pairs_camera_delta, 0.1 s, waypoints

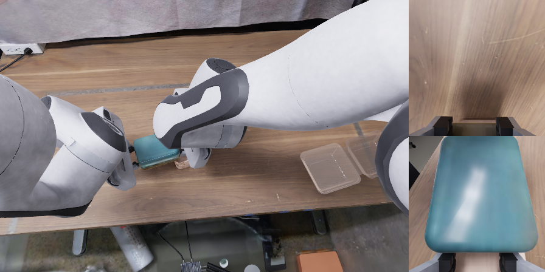R -64 21 726, -36 56 74, -34 -82 46, 40. L -194 57 699, 34 34 88, -34 -82 45, 39. Camera 736, 1 -49 -87

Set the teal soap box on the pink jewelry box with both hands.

R: position x=+56 y=-28 z=+14 rotation rx=+0.2 ry=+0.3 rz=+0.5 grip=+2 | L: position x=+65 y=-27 z=+18 rotation rx=-0.2 ry=+0.2 rz=+0.0 grip=+2
